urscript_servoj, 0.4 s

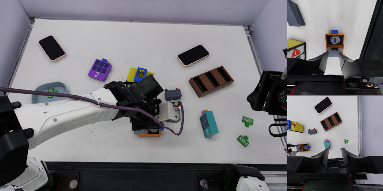R joints -9 51 68 -62 -3 -4, 216 -331 251, 71 -5 -70, -7 -100 0, 49. L joints -54 102 70 -36 15 33, 204 -18 63, 2 -44 -90, -100 0 -2, 43. Camera -2 8 698, 44 -3 -90, 0 -100 3
servoj([-0.1561, 0.8832, 1.1812, -1.0877, -0.0546, -0.0613]) # right
rq_move(122) # right
servoj([-0.9482, 1.7716, 1.2203, -0.6232, 0.2535, 0.5674]) # left
rq_move(140) # left

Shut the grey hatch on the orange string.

rq_move(125) # right
servoj([-0.9587, 1.8321, 1.2147, -0.5944, 0.2517, 0.5585]) # left
rq_move(143) # left
